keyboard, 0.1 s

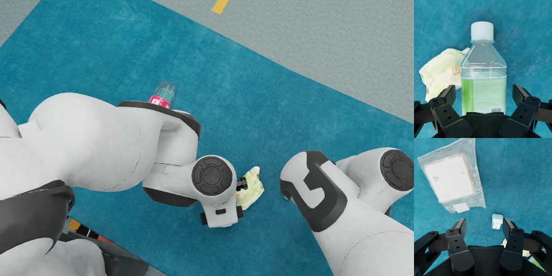R 267 919 197, -12 98 12, -65 2 -76, 53. L 30 975 201, 7 99 12, -98 9 -17, 81. Camera 1023, 0 94 33, 100 0 0

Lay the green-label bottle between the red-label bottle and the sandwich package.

R> a8 f6 i1 e2 j1 L> x40
